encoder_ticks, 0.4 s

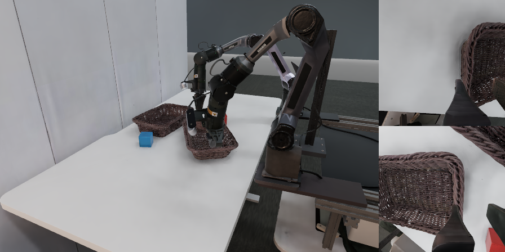R joints 23 126 -99 19 65 -11, 385 -62 113, -10 33 -94, 44 -83 -34, 43. L joints 2 79 -27 -38 36 3, 223 238 118, 21 -34 -92, 45 -80 40, 43. Camera -13 976 505, 36 -84 -40, -92 -39 -1
2315,3479,920,2263,2791,1919,43,2074,2947,1736,1620,2454,2081,43

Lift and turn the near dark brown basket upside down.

2323,3490,921,2265,2778,1920,36,2057,2974,1738,1597,2429,2094,36
